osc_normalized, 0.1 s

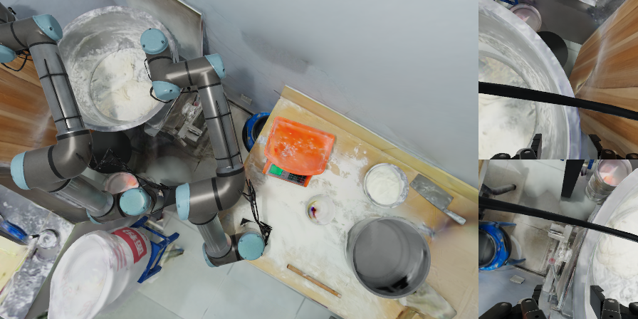R 519 256 367, -2 2 -100, -16 99 3, 57. L 431 784 382, -8 10 -99, -16 98 11, 56. Camera 232 -125 1458, 8 3 -100, 35 -94 0

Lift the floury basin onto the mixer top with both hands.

[0.000, 0.000, 0.000, 0.000, 0.000, 0.000, -0.30, 0.002, 0.002, 0.000, 0.000, 0.000, 0.000, -0.29]
